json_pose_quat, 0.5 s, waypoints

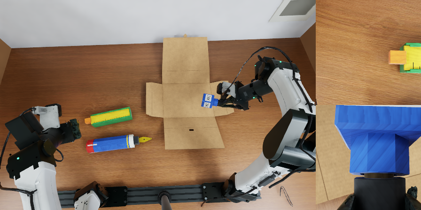R 335 -254 122, 1 55 -83, 94 -29 -18, 25. L 248 350 171, 56 11 -82, 19 -98 0, 82. Camera 68 20 797, 37 -1 -93, -4 -100 -1
{"right": {"position": [0.335, -0.254, 0.122], "rotation": [0.234, -0.784, -0.550, -0.168], "gripper": 0.025}, "left": {"position": [0.248, 0.350, 0.171], "rotation": [0.028, -0.950, -0.090, -0.299], "gripper": 0.082}}

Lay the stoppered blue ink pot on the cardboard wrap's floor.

{"right": {"position": [0.340, -0.226, 0.076], "rotation": [0.223, -0.688, -0.661, -0.198], "gripper": 0.015}, "left": {"position": [0.247, 0.350, 0.170], "rotation": [0.028, -0.950, -0.090, -0.298]}}
